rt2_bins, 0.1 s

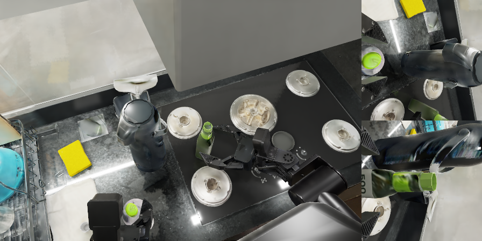R 426 -137 112, 71 63 -31, 66 -75 0, 91. L 292 122 236, 63 -23 -75, -34 -94 0, 57. Camera 143 56 861, 44 -17 -88, -37 -93 0

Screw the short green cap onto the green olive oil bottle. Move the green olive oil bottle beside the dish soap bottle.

0 128 128 128 128 128 128 29 128 127 127 128 129 128 116
